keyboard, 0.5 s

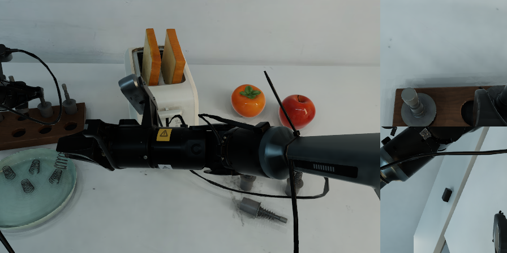R -165 334 315, -97 17 15, 21 90 39, 14. L -363 427 543, -13 67 73, 99 0 17, 25. Camera 507, 1 68 73, 100 -2 0

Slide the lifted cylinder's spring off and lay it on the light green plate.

R> a2 s2 x4 L> a3 f4 w2 x25
